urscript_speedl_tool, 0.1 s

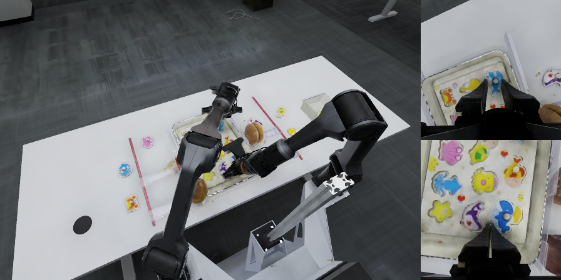R 97 724 374, -18 93 31, 84 -1 54, 0. L 38 688 602, -11 94 32, 99 8 9, 28. Camera 748, 0 82 57, 100 0 0

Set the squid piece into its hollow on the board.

speedl(in_tool([0.000, 0.000, 0.000, 0.00, 0.00, 0.00]), a=5) # right
rq_move(255) # right
speedl(in_tool([-0.057, -0.175, -0.021, 0.00, -0.17, -0.79]), a=5) # left
rq_move(184) # left
